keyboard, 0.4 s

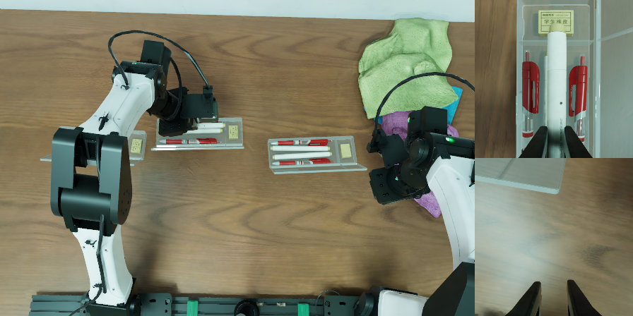R 317 816 202, -6 100 1, 97 6 21, 16. L -85 866 373, 43 90 3, 2 3 -100, 11. Camera 930, 2 95 32, 100 -2 0

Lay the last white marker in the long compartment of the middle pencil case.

R> x1 L> x11
